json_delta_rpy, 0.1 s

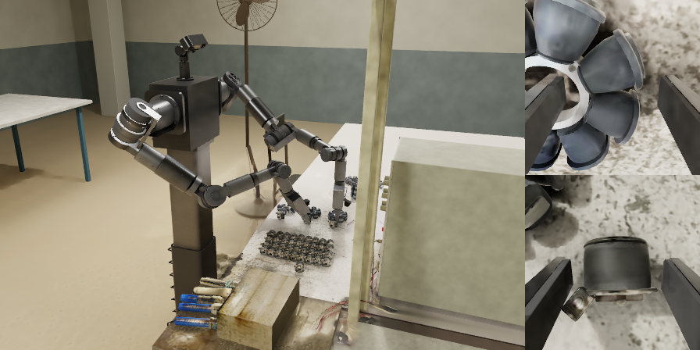R 495 106 -1, 39 32 -87, 64 -77 0, 44. L 619 178 -1, 0 0 -100, 14 -99 0, 46. Camera 940 -1680 874, -32 88 -34, 94 34 0

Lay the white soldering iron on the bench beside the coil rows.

{"right": {"position": {"x": 0.5, "y": -1.2, "z": 9.9}, "grip": 0.54}, "left": {"position": {"x": 0.2, "y": -0.1, "z": 3.8}, "grip": 0.57}}
